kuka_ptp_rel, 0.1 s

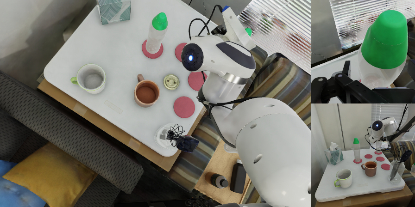R joints 2 57 -11 -78 -74 145 -64, 805 -188 151, 43 -70 -58, -85 -53 0, 88. Camera 456 216 852, 17 -15 -97, -2 -99 14

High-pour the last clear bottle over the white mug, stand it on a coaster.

PTP_REL {A1 0.60, A2 -1.33, A3 -0.07, A4 -1.58, A5 -0.18, A6 -0.24, A7 0.39}
GRIP(87.4)
